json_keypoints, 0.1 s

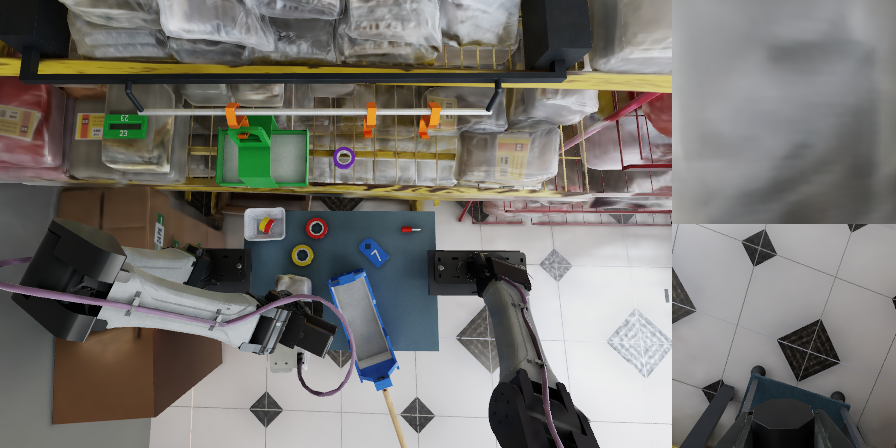R -483 -176 101, -25 -9 -96, -33 94 -1, 22. L -116 102 31, -18 0 -98, -3 100 1, 89. Camera 0 -4 775, 13 2 -99, 1 -100 -2
{"right": {"points": [-453.1, -164.6, 216.5, -476.5, -195.9, 101.1, -490.4, -156.0, 100.8]}, "left": {"points": [-94.8, 101.9, 148.8, -117.7, 156.4, 31.0, -114.0, 47.6, 30.3]}}

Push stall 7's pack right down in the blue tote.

{"right": {"points": [-453.2, -164.7, 216.4, -477.1, -194.7, 100.9, -490.2, -156.9, 100.8]}, "left": {"points": [-94.8, 102.0, 148.8, -117.7, 154.8, 31.0, -114.2, 49.3, 30.3]}}
